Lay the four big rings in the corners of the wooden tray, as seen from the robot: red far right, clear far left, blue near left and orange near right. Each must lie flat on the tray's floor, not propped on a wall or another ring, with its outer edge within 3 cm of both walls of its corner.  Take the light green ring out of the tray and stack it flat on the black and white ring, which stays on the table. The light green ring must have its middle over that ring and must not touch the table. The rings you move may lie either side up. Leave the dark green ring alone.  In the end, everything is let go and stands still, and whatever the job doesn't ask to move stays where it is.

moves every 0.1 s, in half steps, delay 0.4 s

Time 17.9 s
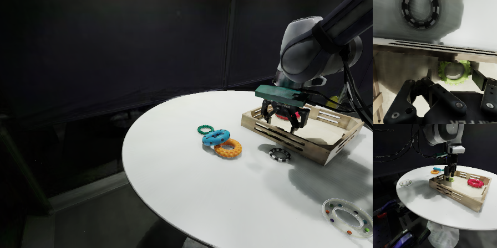C529 R581589387503600502435500576081e620458295

R491514508497500505500
R491514508497500505500
R494512509497498505500
R494508511
R496504511
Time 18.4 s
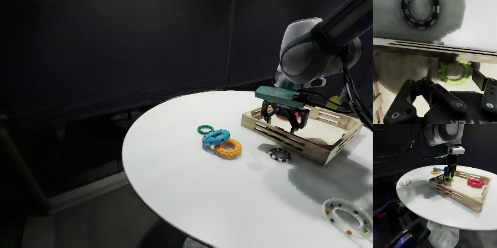C529 R580589387502600501435500576081e619458296

R495500507
R496498501
R498498498
R499498496
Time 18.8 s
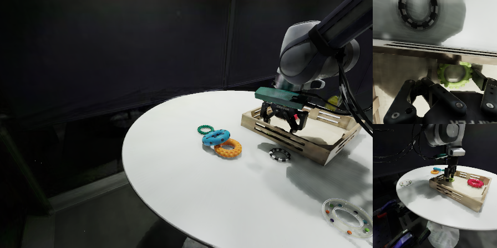C529 R580591388500600500435500576081e619459297

R501498496
R503498495
R503498495
R503498495
